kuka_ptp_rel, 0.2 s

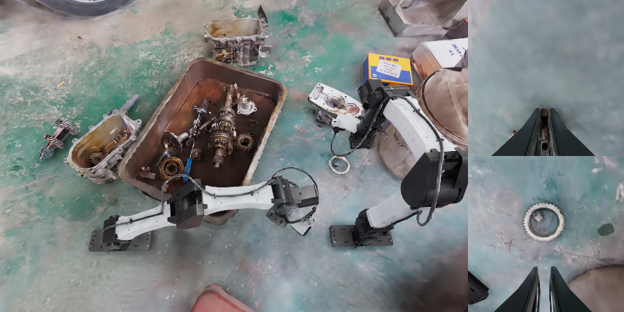R joints 3 90 77 -77 0 -60, 272 -388 151, -1 0 -100, 89 -46 -1, 12. L joints -82 154 142 -67 0 48, 75 -152 15, 3 -20 -98, -76 64 -15, 10. Camera -170 23 928, 47 0 -88, -2 -100 0

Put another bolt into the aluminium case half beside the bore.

R: GRIP(11.2)
L: PTP_REL {A1 0.03, A2 -3.87, A3 -1.53, A4 0.99, A5 0.00, A6 0.04}
L: GRIP(0.0)
